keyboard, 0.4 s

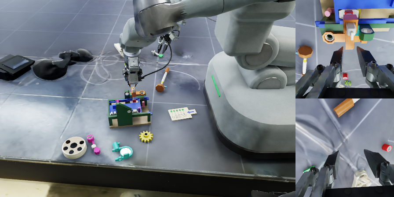R 85 768 1347, -30 92 -23, -67 -38 -64, 47. L -77 730 947, -4 97 25, -99 0 -14, 24. Camera 873, 0 65 76, 100 0 0

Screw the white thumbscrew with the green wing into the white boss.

R> d6 f16 w45 i6 q3 l2 L> x1
